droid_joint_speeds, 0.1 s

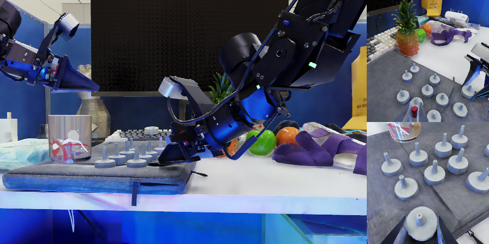R joints 31 113 56 25 -22 -14, 399 4 44, 48 71 -52, 82 -57 -1, 32. L joints -2 107 71 3 55 28, 468 151 165, 45 -84 -31, -87 -48 4, 8. Camera -25 -14 116, 100 -1 -3, -1 -100 0

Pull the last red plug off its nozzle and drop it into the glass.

[0.09, 0.13, -0.08, 0.28, 0.25, 0.11, 1.00, 0.25, 0.10, 0.14, -0.34, -0.16, 0.23, 1.00]
